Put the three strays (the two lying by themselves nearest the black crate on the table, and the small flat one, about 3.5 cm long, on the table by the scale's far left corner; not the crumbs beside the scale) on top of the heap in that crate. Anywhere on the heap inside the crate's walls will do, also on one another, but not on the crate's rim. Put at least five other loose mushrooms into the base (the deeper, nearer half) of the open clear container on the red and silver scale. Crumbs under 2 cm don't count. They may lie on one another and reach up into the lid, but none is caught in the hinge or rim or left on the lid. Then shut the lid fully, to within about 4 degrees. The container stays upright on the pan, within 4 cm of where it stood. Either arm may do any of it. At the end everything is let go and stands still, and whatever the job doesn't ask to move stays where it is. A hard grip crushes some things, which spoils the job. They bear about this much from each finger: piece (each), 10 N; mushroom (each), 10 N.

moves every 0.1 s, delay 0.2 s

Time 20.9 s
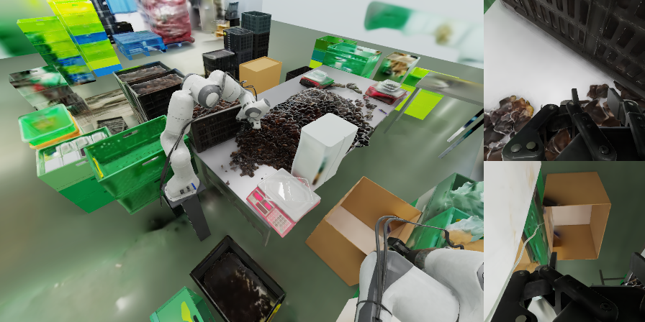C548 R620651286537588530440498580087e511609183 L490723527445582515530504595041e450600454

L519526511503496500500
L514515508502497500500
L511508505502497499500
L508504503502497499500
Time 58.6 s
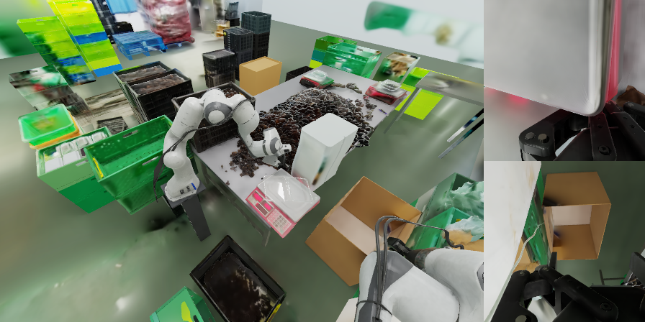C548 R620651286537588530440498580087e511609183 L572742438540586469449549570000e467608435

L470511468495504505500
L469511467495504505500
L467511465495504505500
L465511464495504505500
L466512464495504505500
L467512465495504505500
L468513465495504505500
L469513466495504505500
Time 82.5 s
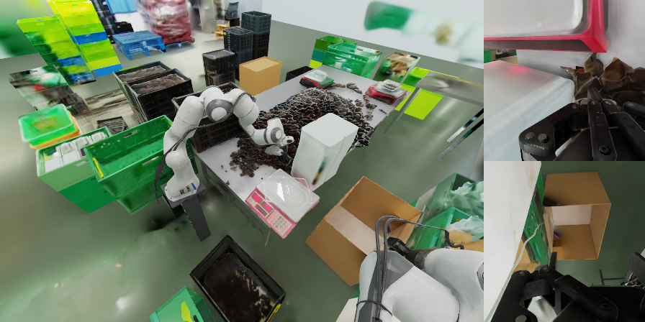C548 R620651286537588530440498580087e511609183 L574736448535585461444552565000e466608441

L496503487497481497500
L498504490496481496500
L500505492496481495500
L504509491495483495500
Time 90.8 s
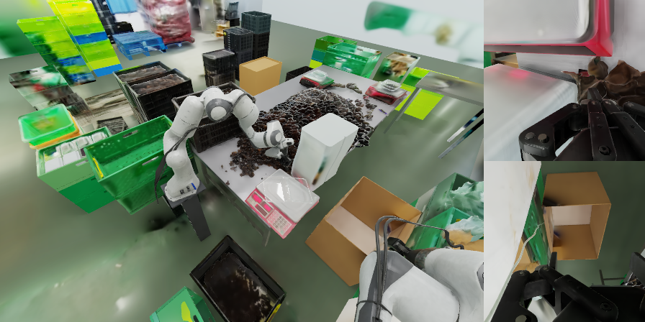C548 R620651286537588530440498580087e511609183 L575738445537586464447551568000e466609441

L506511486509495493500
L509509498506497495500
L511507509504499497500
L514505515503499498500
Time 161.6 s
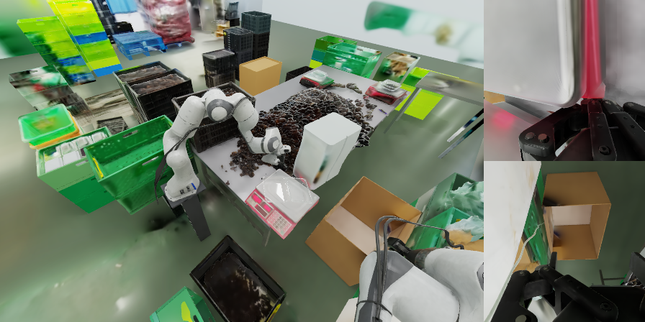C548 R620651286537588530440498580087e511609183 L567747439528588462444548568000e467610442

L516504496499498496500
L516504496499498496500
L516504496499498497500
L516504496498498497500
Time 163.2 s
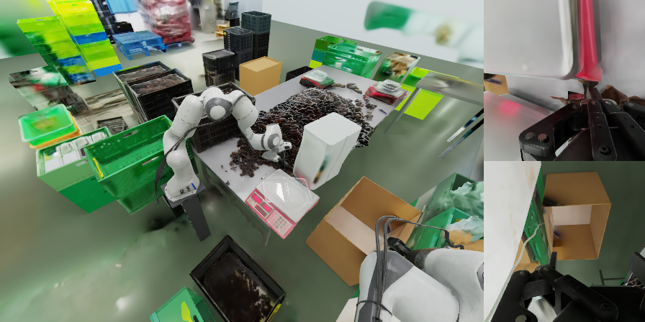C548 R620651286537588530440498580087e511609183 L568742443529588463446547570000e465608442

L511483513497500501500
L513487513496500502500
L511491508496500502500
L511493506496500502500
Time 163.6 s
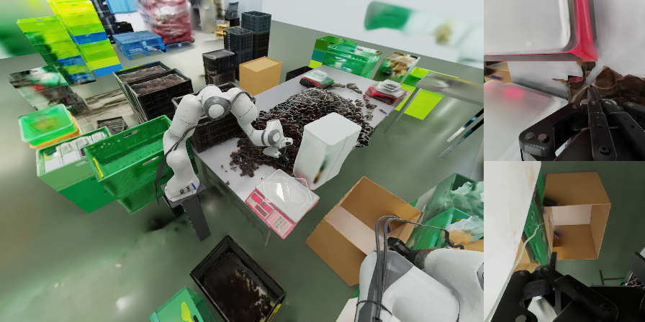C548 R620651286537588530440498580087e511609183 L570736448530589466448546572000e464607442

L511496504496499502500
L512497504496499502500
L512499505496499502500
L512499505496500502500
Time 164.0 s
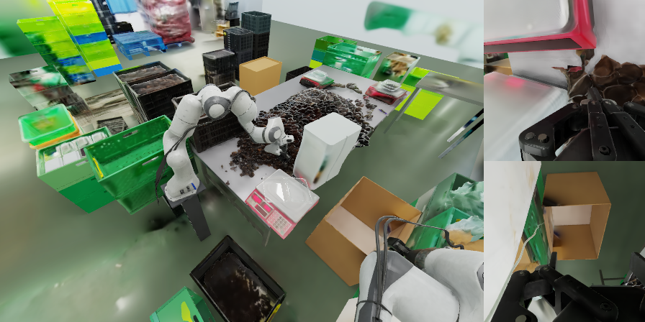C548 R620651286537588530440498580087e511609183 L572734451531589466448546572000e463607443

L512499506496500503500
L511500505496500503500
L510500503496499502500
L508501500496499502500
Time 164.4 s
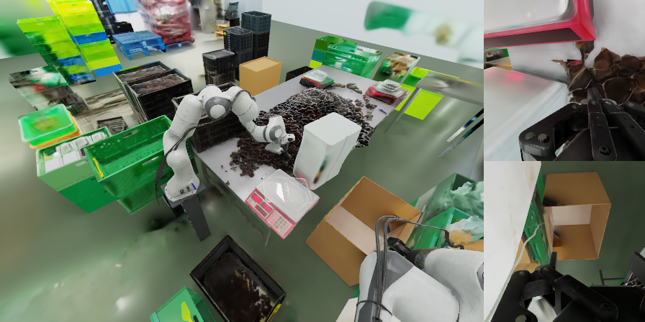C548 R620651286537588530440498580087e511609183 L574733453530589466448546573000e464607443

L506501498495499502500
L506501498495499502500
L506500498496499502500
L506500499496499502500
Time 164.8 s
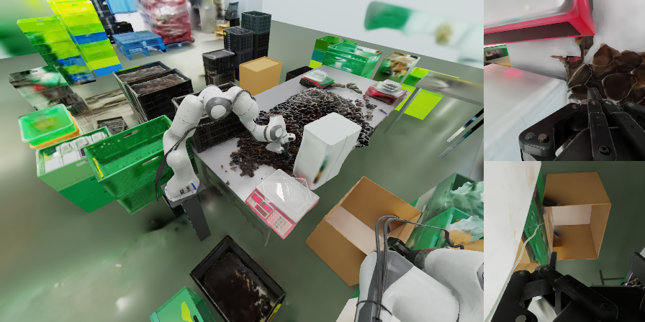C548 R620651286537588530440498580087e511609183 L574733454530589466448545573000e465608444

L504501499
L502501500
hold
hold
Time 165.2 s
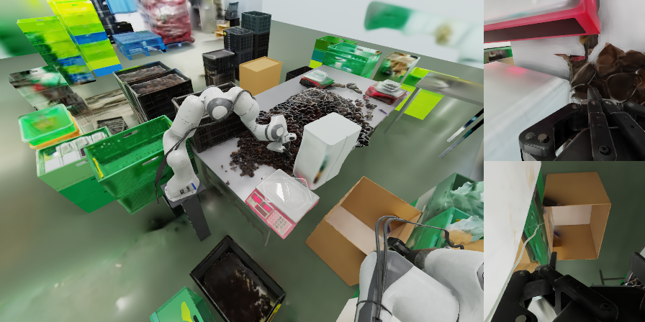C548 R620651286537588530440498580087e511609183 L576733454529588463447547570000e466609445

hold
L499499499
L499499499
L499499499
L499499499
L499499499
L499499499
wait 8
L496501492496499501500
L492503484491499503500
L489505476486498505500
L489507473483497505500
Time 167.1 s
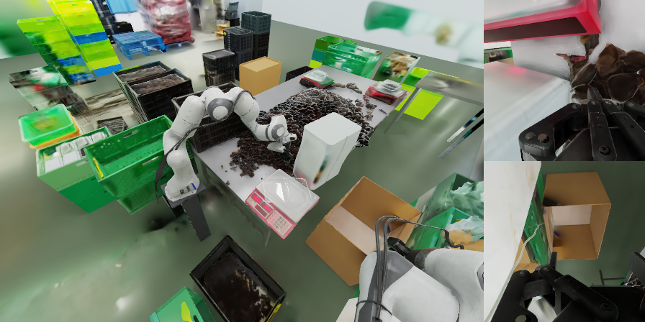C548 R620651286537588530440498580087e511609183 L576734453528588461446548569000e466610445

L492512474485497505500
L496516474487499505500
L499519474488500505500
L503520473489501505500
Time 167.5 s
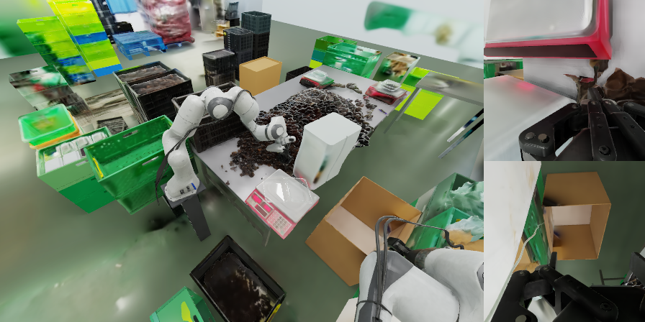C548 R620651286537588530440498580087e511609183 L572735446523583450443553562000e466611447

L507517479491500503500
L511515485493500502500
L511513489495499501500
L511511490495499500500
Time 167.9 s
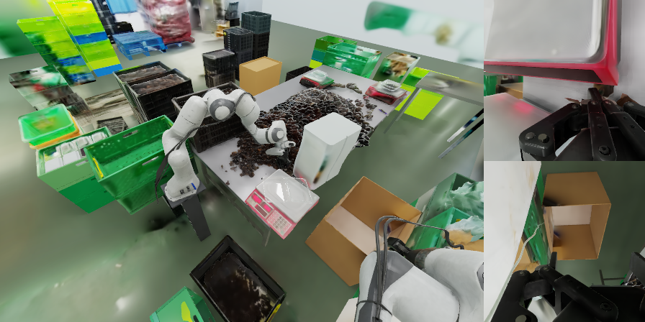C548 R620651286537588530440498580087e511609183 L569739439517580443440555559000e468614448

L511511490496499500500
L511511490496500501500
L510510491497499500500
L509510492497499500500
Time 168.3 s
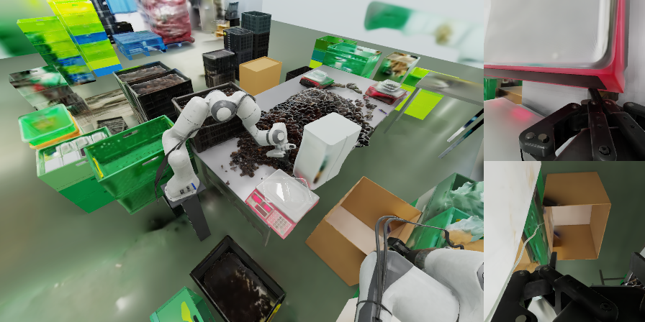C548 R620651286537588530440498580087e511609183 L570741436516579441440555558000e469616448

L508511493
L507511493
L507511492
L507511492
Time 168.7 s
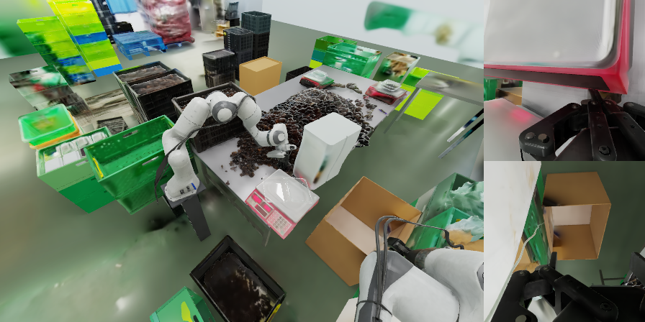C548 R620651286537588530440498580087e511609183 L570743435516579441439555557000e470617449

L507511492
L506512492
L506512492
L506513492
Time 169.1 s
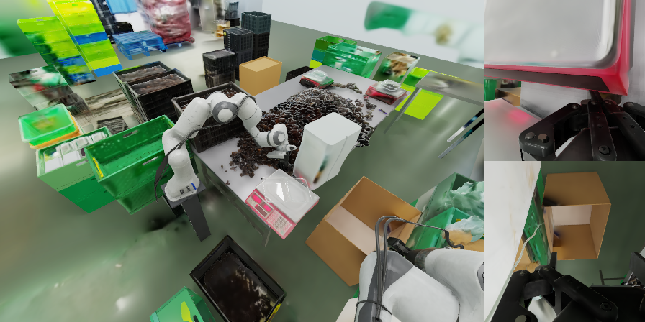C548 R620651286537588530440498580087e511609183 L570743435516579440439555557000e471618449

L506511493
L507510493
L507508493
L507507494
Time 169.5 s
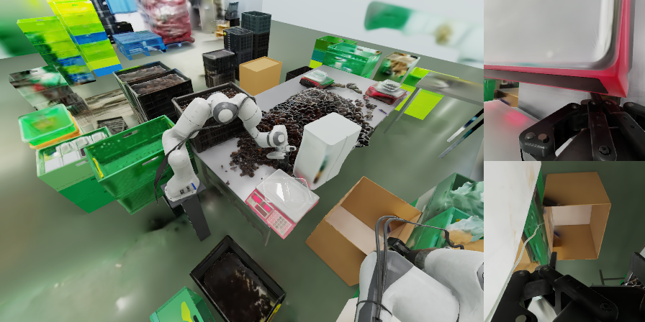C548 R620651286537588530440498580087e511609183 L570745435515579440439555557000e471618449

L507507494
L507507494
L507507494
L506505496
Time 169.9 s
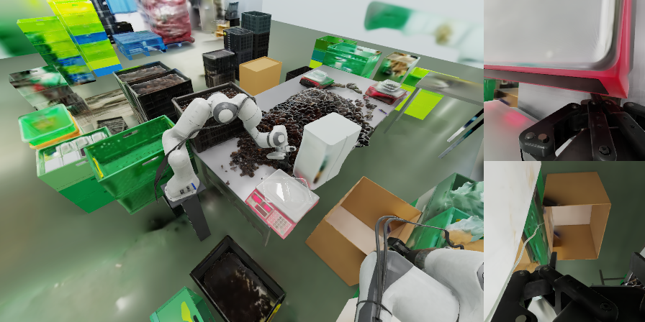C548 R620651286537588530440498580087e511609183 L570745434515578440438555556000e471619449

L504503499
L503501502
L501500504
L501499505
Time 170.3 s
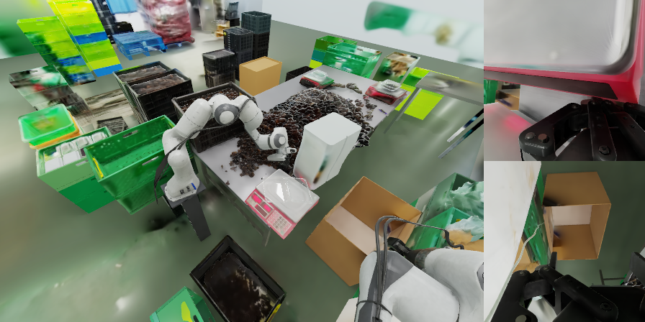C548 R620651286537588530440498580087e511609183 L571747432516577439439556555000e473620449

L500499505
L500500505
L499500504
L499500502
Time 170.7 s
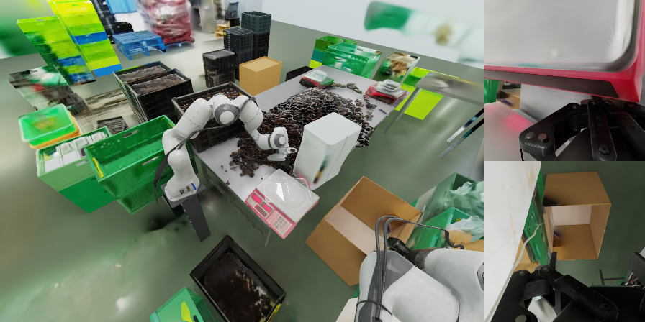C548 R620651286537588530440498580087e511609183 L572747432516577439439557556000e473621448

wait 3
L498499500500501502500
L497499500499501503500
L495499500499502504500
L494499499498502506500
L493499500498503507500
L493499501499503507500
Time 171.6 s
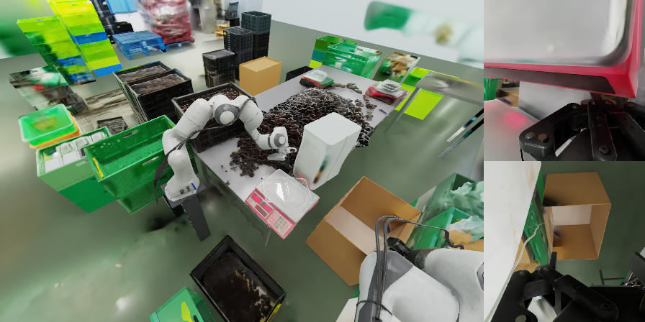C548 R620651286537588530440498580087e511609183 L572747433516578439439557556000e473621449

L494500502499503507500
L494501502500502507500
L494501501500502507500
L494502501500502507500
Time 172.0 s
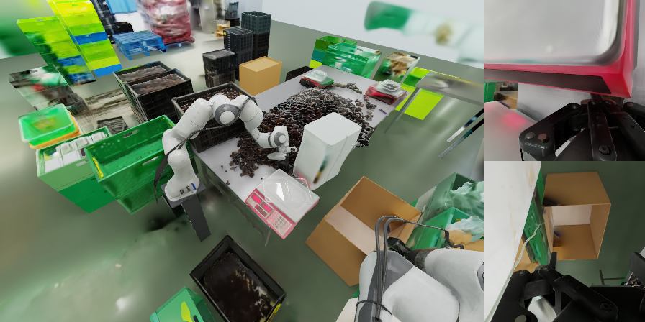C548 R620651286537588530440498580087e511609183 L571746434513578438438555556000e473621449

L493502501500502507500
L493502503501502506500
L493502503501502506500
L493501504501502506500
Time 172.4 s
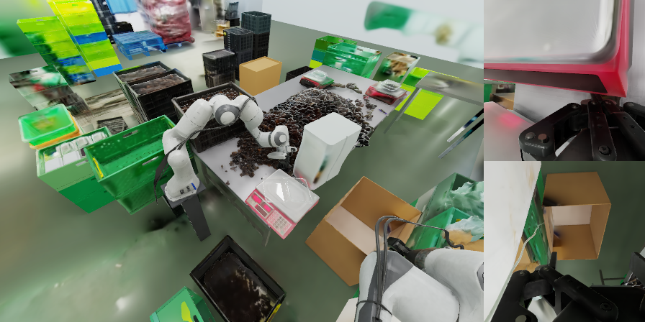C548 R620651286537588530440498580087e511609183 L570746435511578438437553557000e473621449

L493501504501502507500
L492501504501502507500
L493501503501502506500
L494502502500502505500
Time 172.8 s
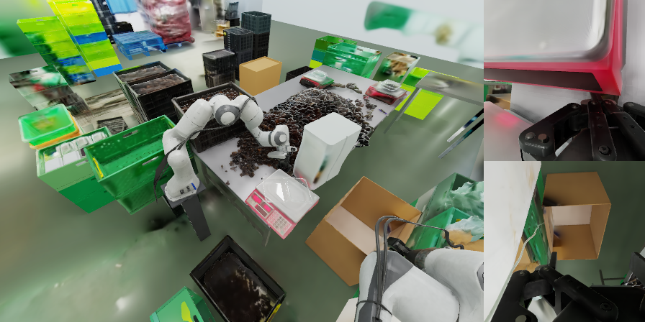C548 R620651286537588530440498580087e511609183 L569746436509579439437552558000e473621449

L494502501500502505500
L494502501500502505500
L495502500500501505500
L495502500500501505500
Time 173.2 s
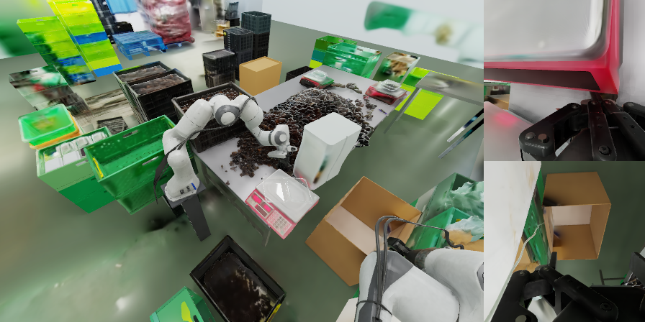C548 R620651286537588530440498580087e511609183 L569746436508579439437551558000e473621449

L496503500500501504500
L497503500
L498503500
L498503500
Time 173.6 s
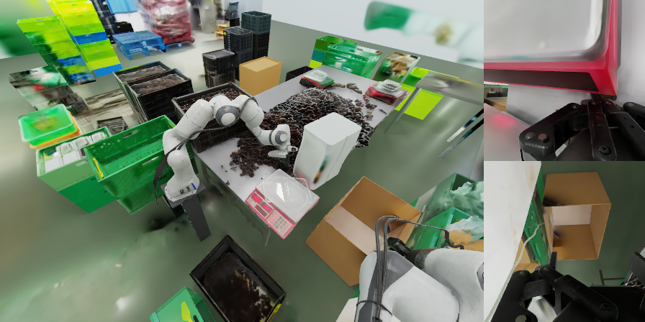C548 R620651286537588530440498580087e511609183 L568746437505579439436549559000e473622449

L498503500
L498503500
L498503500
L499502500
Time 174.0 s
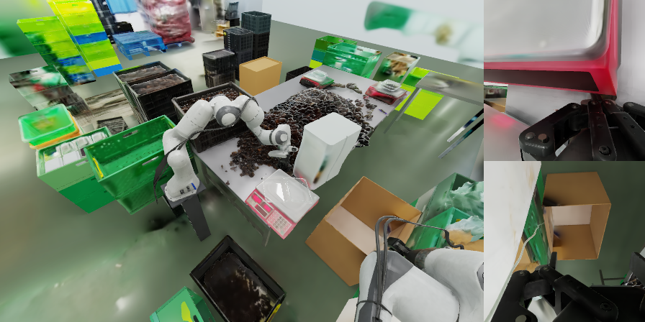C548 R620651286537588530440498580087e511609183 L568746436504579439435548559000e474622449

L501501499
L503501499
L504500499
L505500497
L506500496500499498500
L507500495
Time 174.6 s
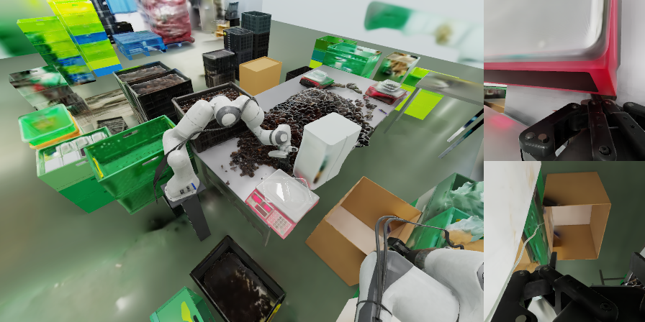C548 R620651286537588530440498580087e511609183 L568746436503579439435548559000e474622449

L508500494500499497500
L507500495500499497500
L507499495500499497500
L507499496500498497500
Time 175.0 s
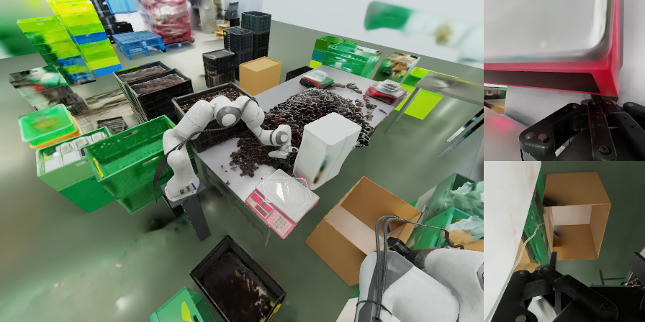C548 R620651286537588530440498580087e511609183 L568747436503579439435548559000e474623448

L507499496500498497500
L507499496500498497500
L506498497500498497500
L505498498500499497500
L505498499499499497500
L503498499
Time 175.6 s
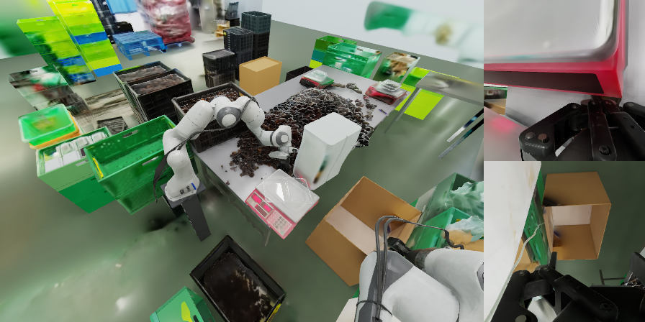C548 R620651286537588530440498580087e511609183 L569747435503580440435548559000e475623448

L501498499
L500498500
L499498500
L498498501
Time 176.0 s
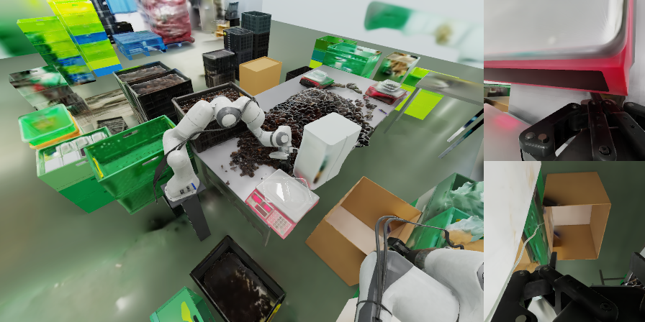C548 R620651286537588530440498580087e511609183 L570747435506579439436549559000e475623448

L498498501
L498498501
L499498500
L499498500
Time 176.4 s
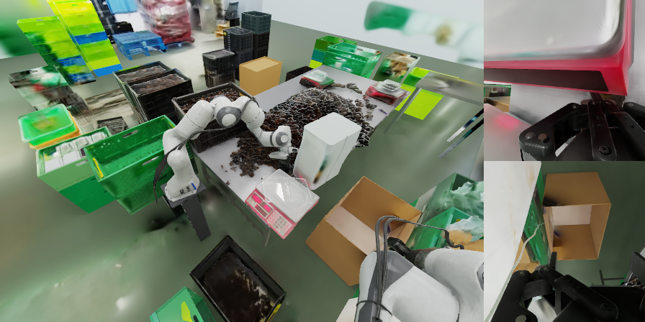C548 R620651286537588530440498580087e511609183 L570747435506579439436550558000e474623448

L499498500
L499498500
L499498500
L499498500
L499498500
L499498500
L499498500
L499498500
L501498500502499497500
L503498501504498493500
L505498501505497489500
L505498500505497487500
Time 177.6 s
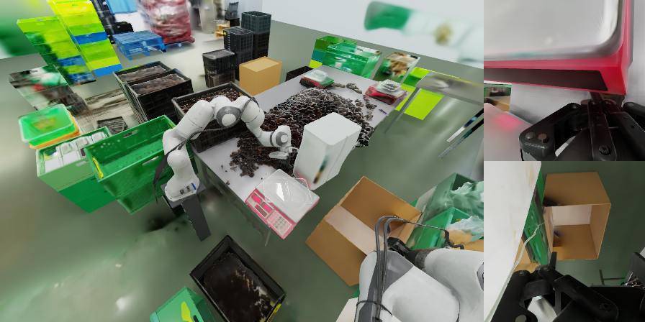C548 R620651286537588530440498580087e511609183 L570747435507579439437551559000e474622448

L504498501506498488500
L502498503507498489500
L502498504507499489500
L502499504507499489500
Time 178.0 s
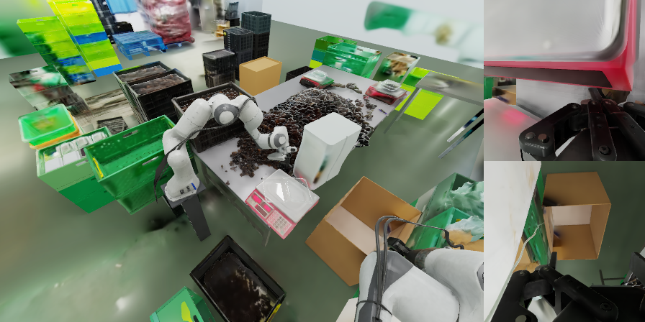C548 R620651286537588530440498580087e511609183 L572747435518581444441554560000e472619447

L502499504507499490500
L503499504507499490500
L501499504506500491500
L500499504505501492500
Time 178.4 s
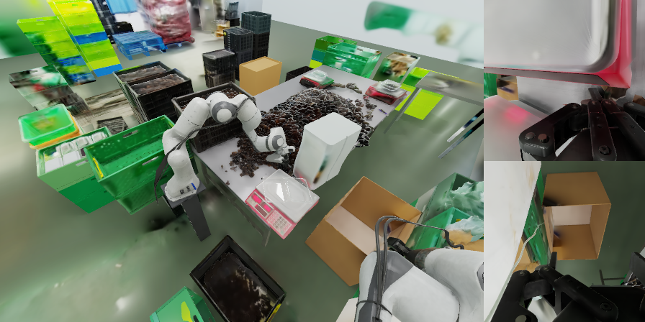C548 R620651286537588530440498580087e511609183 L573747437527582450447556564000e471616447

L499499504505502494500
L499499505504503494500
L499499503503502496500
L498499500502501498500
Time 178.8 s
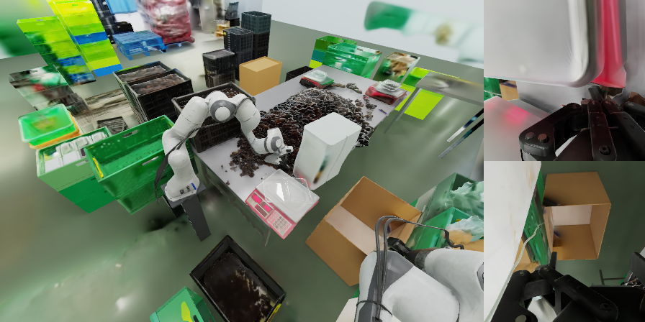C548 R620651286537588530440498580087e511609183 L573747438532583454452556568000e469615447

L497499499
L497499498
L497499497
L496500497501499500500
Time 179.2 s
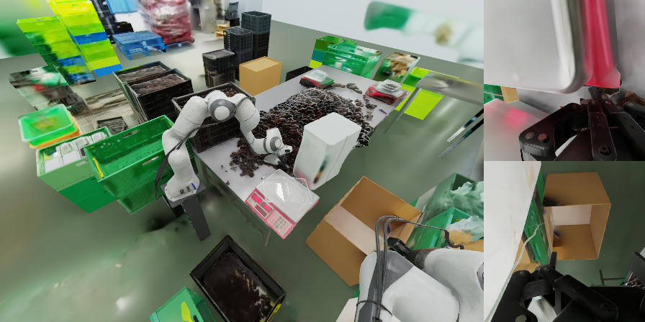C548 R620651286537588530440498580087e511609183 L572747438533583455454555570000e469614447

L495500496
L495501496500499501500
L494501496
L495501496499500502500
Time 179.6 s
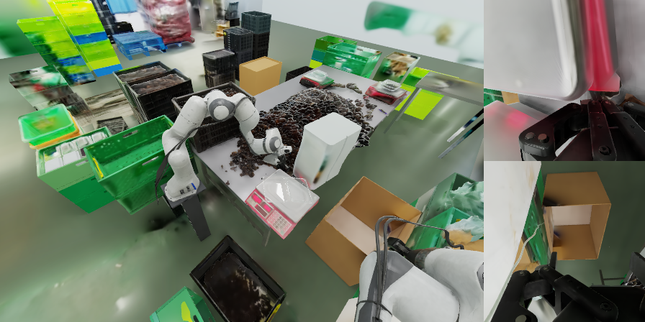C548 R620651286537588530440498580087e511609183 L571747438533583456454555570000e468613447

L495501496
L494501496498500502500
L495501496
L496501496
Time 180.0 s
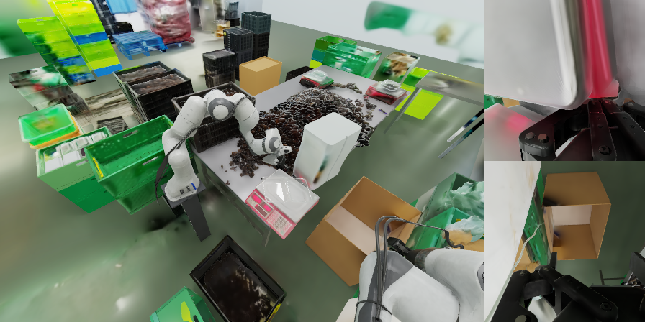C548 R620651286537588530440498580087e511609183 L570747437532584456454555570000e468613446

L496502496
L497501497
L497501497
L498501498
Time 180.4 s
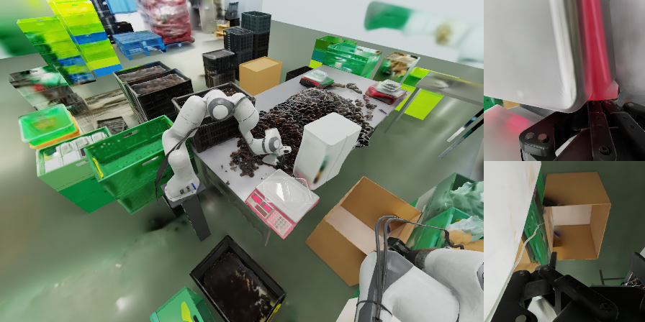C548 R620651286537588530440498580087e511609183 L570747437532584456454555570000e468613446

L498501499
L498501499
L496501497498500503500
L494501495497500504500
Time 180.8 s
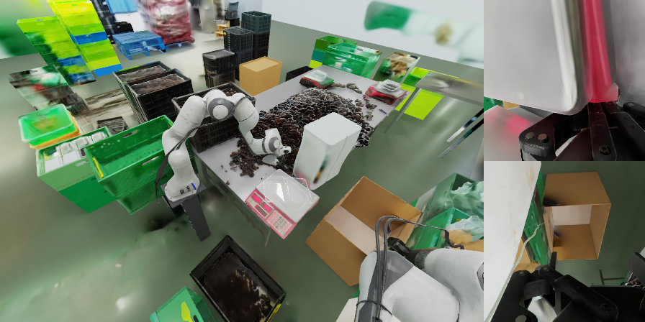C548 R620651286537588530440498580087e511609183 L569747436532584455454555569000e468613446

L492501493496501505500
L490501491496502506500
L488501489495503507500
L487501487495503508500
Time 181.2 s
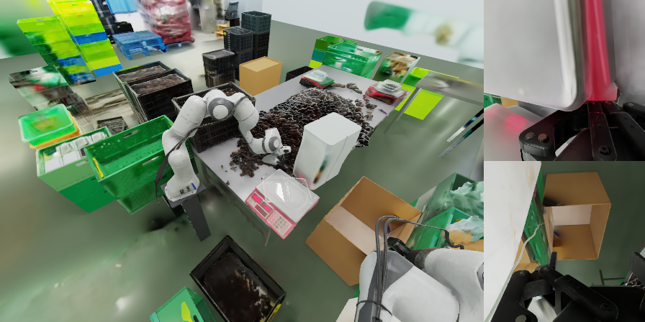C548 R620651286537588530440498580087e511609183 L569747437531583454451555567000e468613447

L486501485495504508500
L485502483495504508500
L486502482496504507500
L487503482497505506500
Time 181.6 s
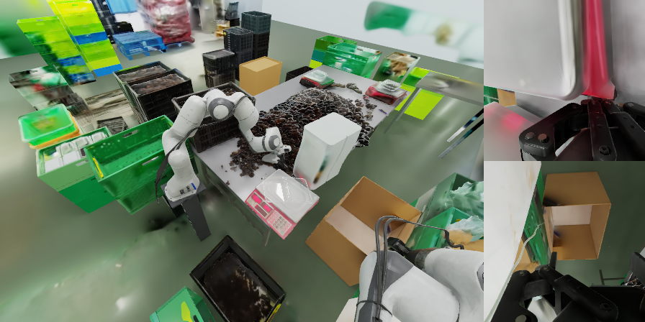C548 R620651286537588530440498580087e511609183 L568746437528583452448556565000e468613447

L487503482497505505500
L488503482497505504500
L488503482497505504500
L488503482497505504500
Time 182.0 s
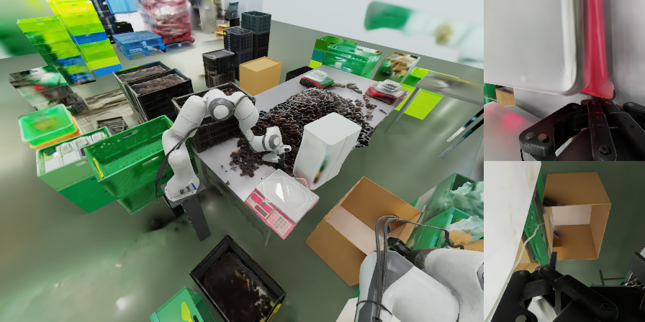C548 R620651286537588530440498580087e511609183 L567746437527583451447555564000e468613447

L488503482497505504500
L488503482497505504500
L487504481497505504500
L487504480497505504500
L486504479497505504500
L486505478497505504500
L486505478497505504500
L486505478497505504500
L486505478497505504500
L486505478497505504500
L486505478497505504500
L486505478497505504500
L486505478497505504500
L486505478497505504500
L488503481498505504500
L490502483498505503500
L492501486499504502500
L494500489499504502500
L496499491500504501500
L498498494500504501500
L500497496501503500500
L502496499501503500500
L505496500503503497500
L508496502506503495500
L511496503508503493500
L514496504510502491500
L513497504509501492500
L511497503507501494500
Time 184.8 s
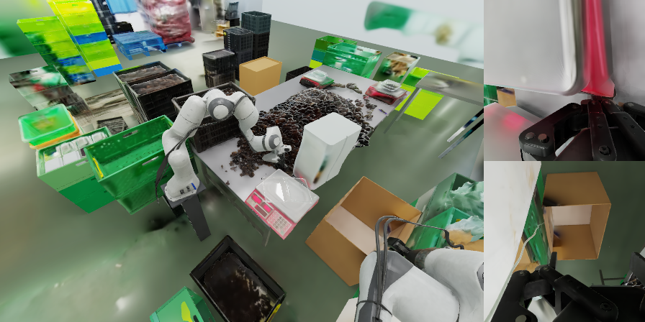C548 R620651286537588530440498580087e511609183 L568746437528583452449555566000e467612447

L508498503505501495500
L508498504505500496500
L507499504504500496500
L508500504504500496500
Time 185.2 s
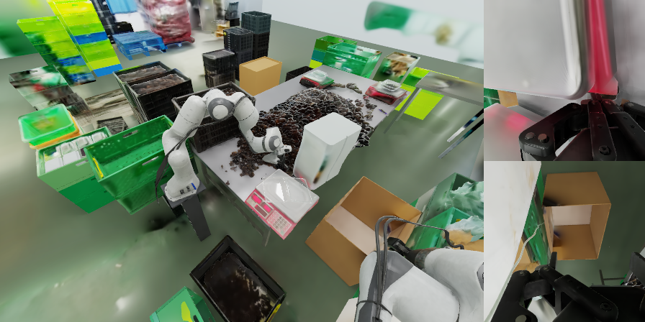C548 R620651286537588530440498580087e511609183 L569746437529584455452554569000e467612446

L506501502503500497500
L506503502503500497500
L506505501503500498500
L506504501502500498500
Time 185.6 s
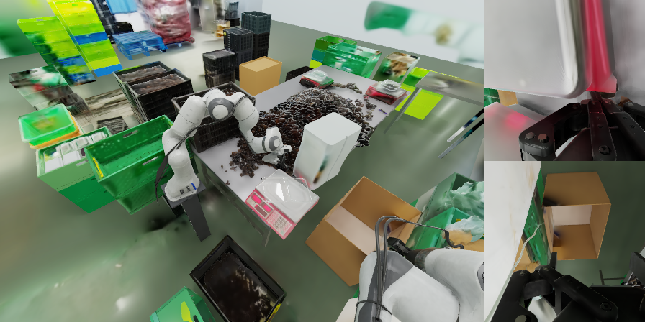C548 R620651286537588530440498580087e511609183 L569746438531584456452554570000e467612446

L506504501502500498500
L507503502502500498500
L507503502502500498500
L507503502502500498500
L507503502502500498500
L507503501
L506503500
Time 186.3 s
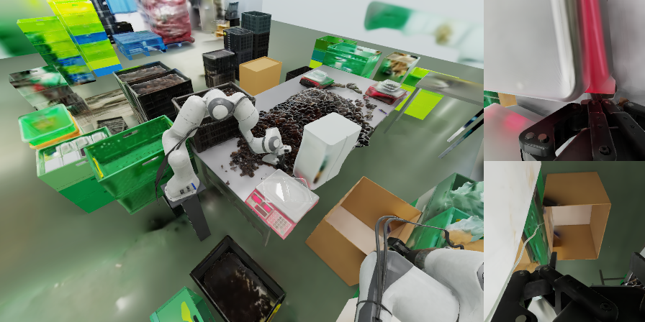C548 R620651286537588530440498580087e511609183 L569746438531585457453553570000e468612446

L505503500
L504503500
L504502501
L503502501
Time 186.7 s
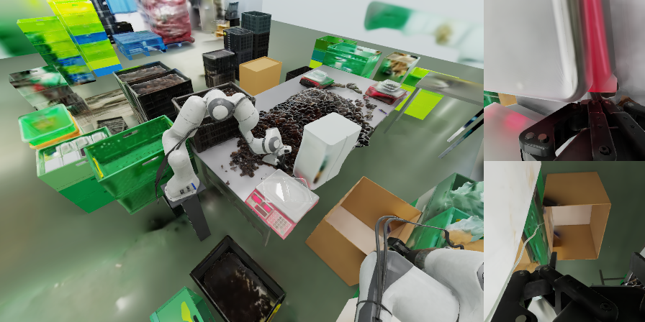C548 R620651286537588530440498580087e511609183 L570747438532585458453553571000e468612446

L503502501
L502502501
L501502501
hold
